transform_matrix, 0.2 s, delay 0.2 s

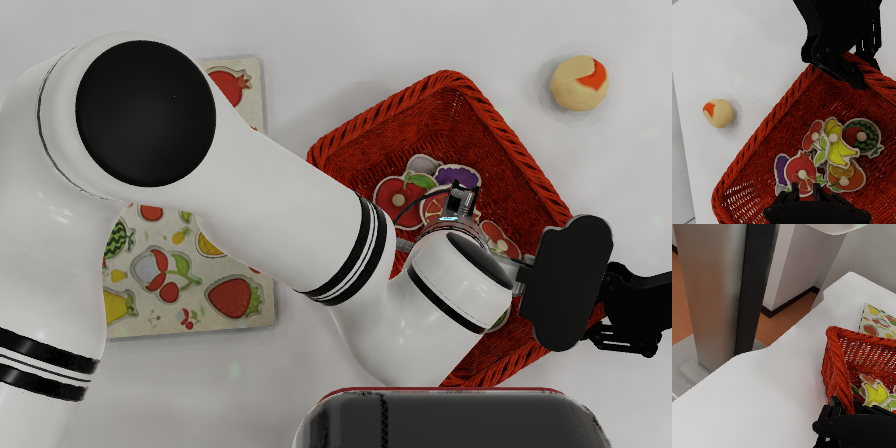R 174 -174 80, -20 72 -67, 81 51 31, 14. L 273 -56 87, 36 -9 -93, -88 29 -37, 21. Camera 139 39 851, 17 2 -99, 1 -100 -2
right matrix: -0.559 0.806 -0.195 0.174 0.479 0.506 0.718 -0.174 0.677 0.308 -0.669 0.080; gripper: 0.014
left matrix: -0.305 -0.882 0.358 0.273 -0.952 0.292 -0.092 -0.056 -0.023 -0.369 -0.929 0.087; gripper: 0.021

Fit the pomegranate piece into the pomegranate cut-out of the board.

right matrix: -0.561 0.805 -0.194 0.174 0.478 0.507 0.717 -0.174 0.675 0.310 -0.669 0.080; gripper: 0.010
left matrix: -0.339 -0.871 0.356 0.271 -0.940 0.326 -0.097 -0.063 -0.032 -0.367 -0.929 0.082; gripper: 0.020
